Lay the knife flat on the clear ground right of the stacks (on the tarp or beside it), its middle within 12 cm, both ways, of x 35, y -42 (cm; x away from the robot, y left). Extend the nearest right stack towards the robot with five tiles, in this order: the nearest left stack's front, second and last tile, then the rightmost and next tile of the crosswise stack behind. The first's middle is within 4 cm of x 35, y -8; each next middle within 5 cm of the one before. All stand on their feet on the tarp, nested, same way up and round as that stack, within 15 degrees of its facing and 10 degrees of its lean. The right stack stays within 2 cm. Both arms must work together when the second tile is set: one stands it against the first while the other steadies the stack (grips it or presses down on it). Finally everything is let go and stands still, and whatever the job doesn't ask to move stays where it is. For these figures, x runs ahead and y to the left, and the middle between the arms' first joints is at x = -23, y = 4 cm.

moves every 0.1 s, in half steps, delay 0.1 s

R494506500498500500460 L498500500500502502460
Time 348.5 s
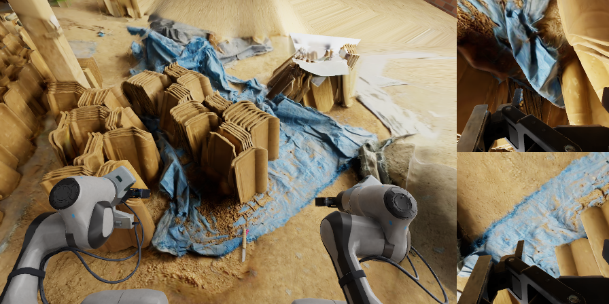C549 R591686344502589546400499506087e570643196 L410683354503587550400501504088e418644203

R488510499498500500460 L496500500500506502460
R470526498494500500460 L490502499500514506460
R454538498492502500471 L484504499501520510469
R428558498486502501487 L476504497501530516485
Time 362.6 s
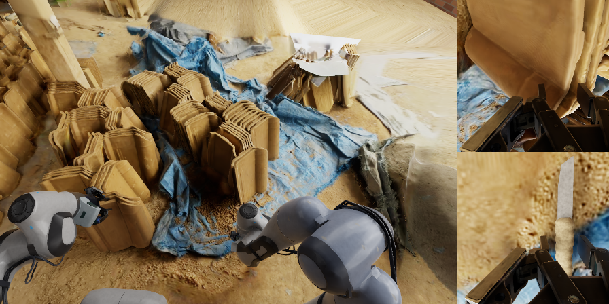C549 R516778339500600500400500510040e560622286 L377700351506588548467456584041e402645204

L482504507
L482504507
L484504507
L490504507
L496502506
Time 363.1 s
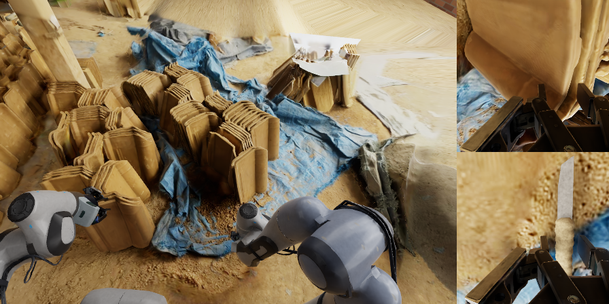C549 R516778339500600500400500510040e560622286 L375700352504588547467457584041e402645205

hold
hold
L500500496
L500500494
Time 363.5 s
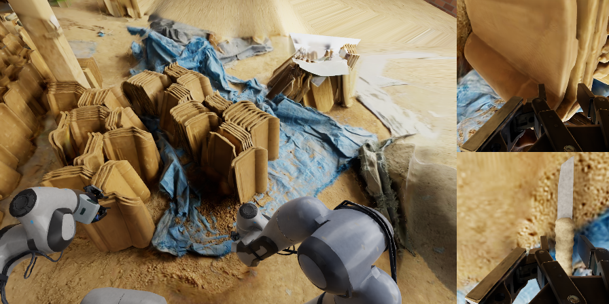C549 R516778339500600500400500510040e560622286 L375701353504589546467458585041e400643207

L502500494
L502500494
L502498496
L500498496
L500498496
L500498496
L502498496
L502498496
L502498498
L504498498
L504500498
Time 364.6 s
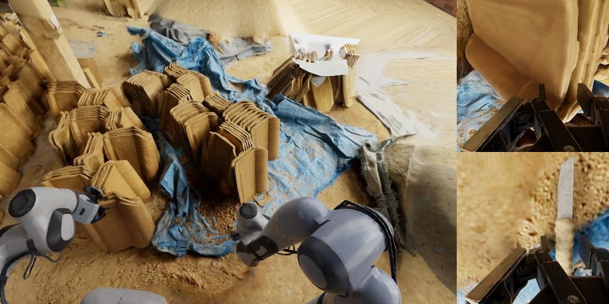C549 R516778339500600500400500510040e560622286 L374701353504589546467458584041e401643207

L504500498
L504502498
L504502500
L504504500
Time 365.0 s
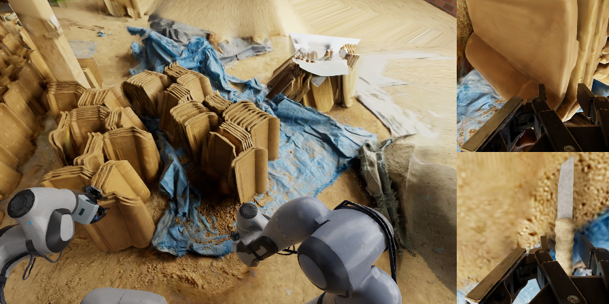C549 R516778339500600500400500510040e560622286 L374700352504589546467458584041e400644206

L502504500
hold
hold
hold
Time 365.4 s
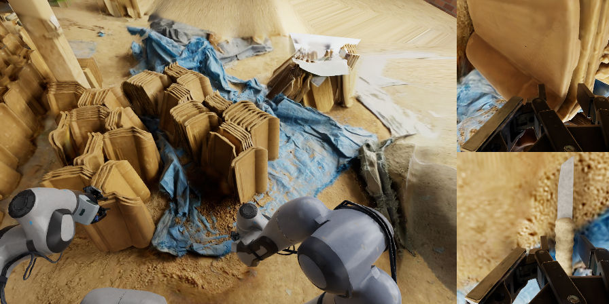C549 R516778339500600500400500510040e560622286 L375701352504589546467458585041e401644206

hold
L500502502504500500500
L500504502
L498510504508500502500
L498516506510500503500
L498520506512502503500
L500522506512502503500
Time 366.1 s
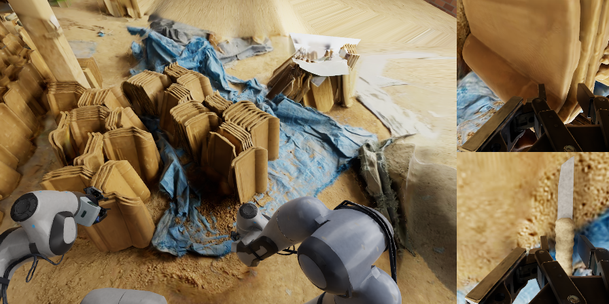C549 R516778339500600500400500510040e560622286 L375703353502587549467455583041e401645205

L500518504510502501500
L500514504510502501500
L498510502506502500500
L496510502
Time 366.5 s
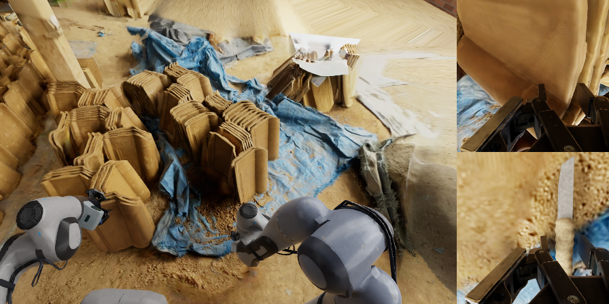C549 R516778339500600500400500510040e560622286 L375705353501585552468451581041e402646204

L496510502
L496512502e488506499
L496514500e490508497
L498514500
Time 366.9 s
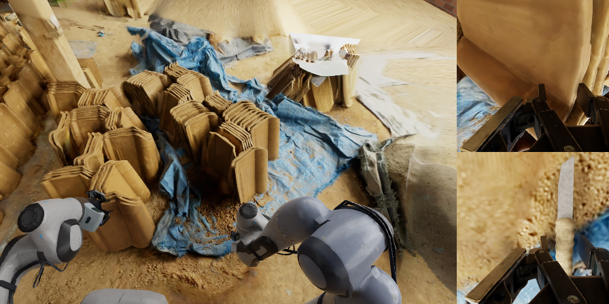C549 R516778339500600500400500510040e560622286 L374707353501585552469451581041e402646204

L504512496
L506516492
L512514467
L517510443
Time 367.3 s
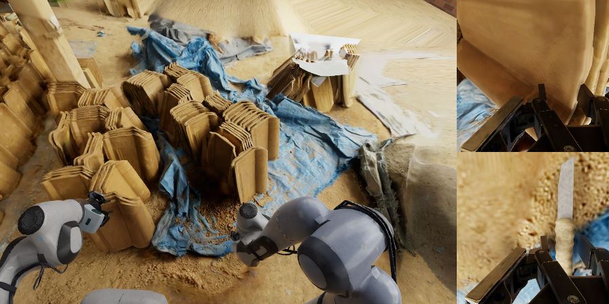C549 R516778339500600500400500510040e560622286 L375707353501584554469449580041e403649201

L522506415
L525504395e569634408
L521508403e564622423
L519508401
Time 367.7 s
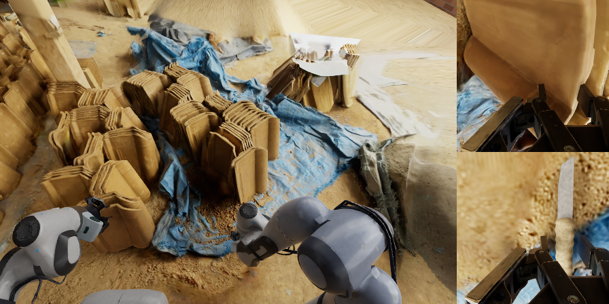C549 R516778339500600500400500510040e560622286 L377705343501584555469448580041e408661193

L521510399
L520512417
L520516417
L522518417496500496500e607588483
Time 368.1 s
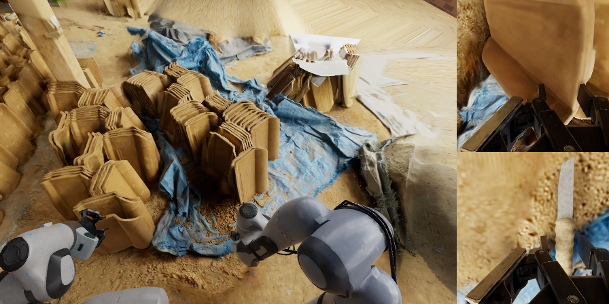C549 R516778339500600500400500510040e560622286 L379704331500583555469447579041e418678186

L521510431494500496500e600558493
L519500445494500496500
L517492471496500496500
L514482491496502494500e530468508
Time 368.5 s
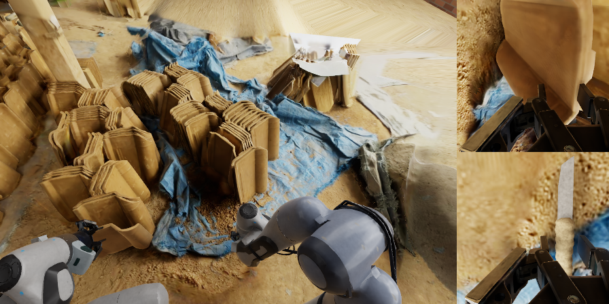C549 R516778339500600500400500510040e560622286 L379704322498584554469448580041e428686184

L513482513494504492500e501426514
L505484526490504491500
L498494534479504487500
L494502538471504481500
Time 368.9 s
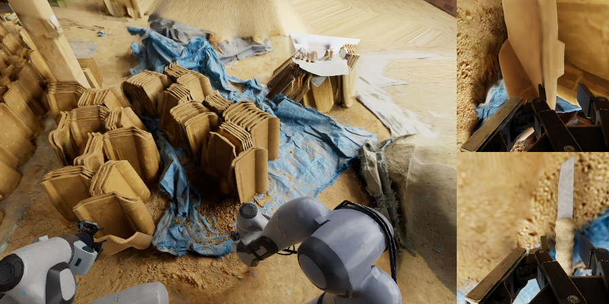C549 R516778339500600500400500510040e560622286 L381703323499585552468450581041e429682185

L494502536471504481500
L492504534469502482493
L494506530467500482493
L495504524469498484493
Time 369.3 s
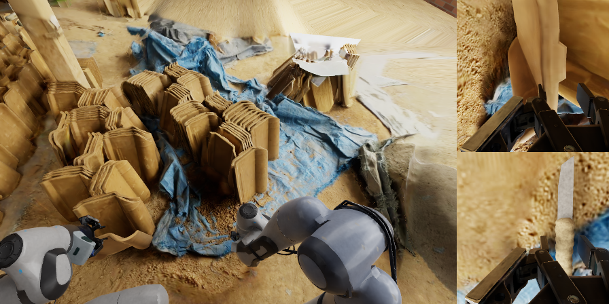C549 R516778339500600500400500510040e560622286 L380705325505591541468462587034e423668189

L495504518465498482494
L497504514461498480494
L497502514461498480488
L497500518463498482493
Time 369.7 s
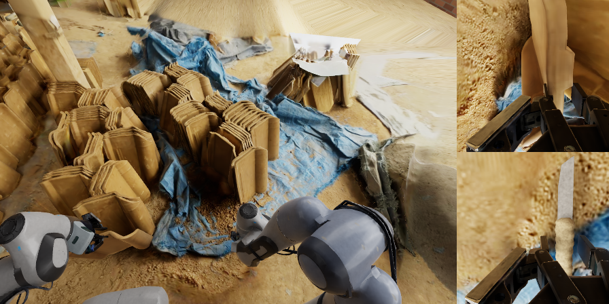C549 R516778339500600500400500510040e560622286 L380708325510596528466477591028e417655195

L497496520473498485491
L497494522481496489500
L499490518490496491500
L501490516493496490500
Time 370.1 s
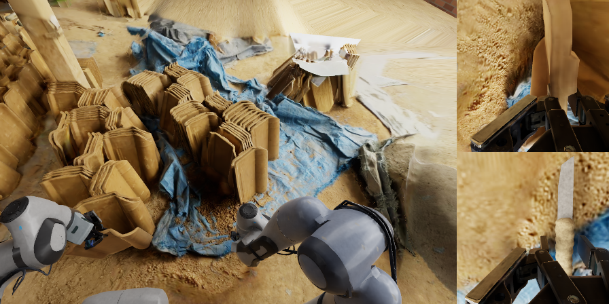C549 R516778339500600500400500510040e560622286 L379709326512597519466486593019e413647201

L503488514496496492500
L505488514496498492500
L503490512496498492500
L501494512496500496500
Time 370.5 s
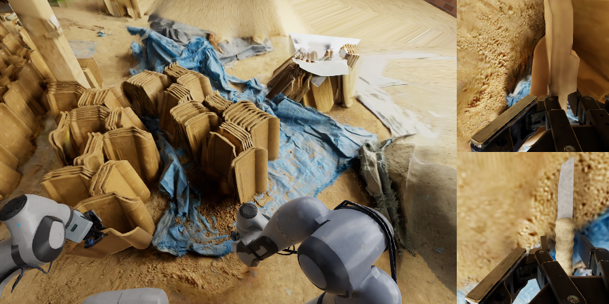C549 R516778339500600500400500510040e560622286 L380708326514597518465488593019e413645202

L499498510
L500500506
L500500500498500500482
L500500498500500500482
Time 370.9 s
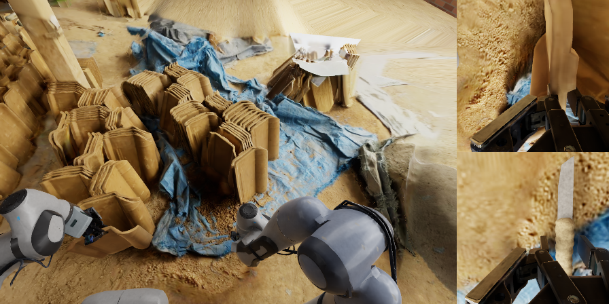C549 R516778339500600500400500510040e560622286 L379707328516597516465490593019e411642205

L502500496500498500482
L500500496502498500492
L500500496502500500492
L500500496502500500492
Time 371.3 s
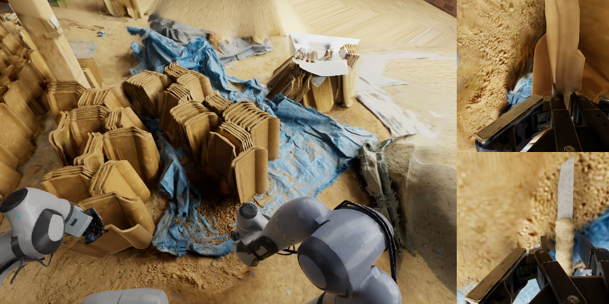C549 R516778339500600500400500510040e560622286 L379707328516597516464491593009e411642205

L500500496
L500500496
L500500496
L500500496
L500500496
L500500496
L500500496
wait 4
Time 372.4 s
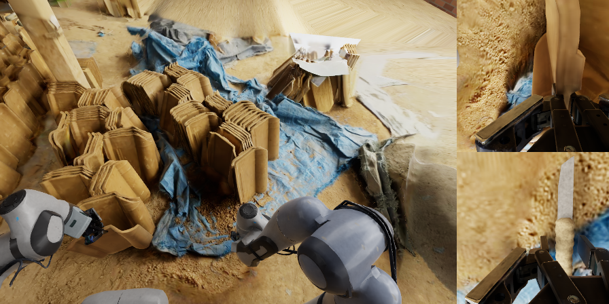C549 R516778339500600500400500510040e560622286 L380707327516597517464490593009e412643205

hold
hold
hold
R500500500500498500460 L500492500
R500500500500498500460 L500484498
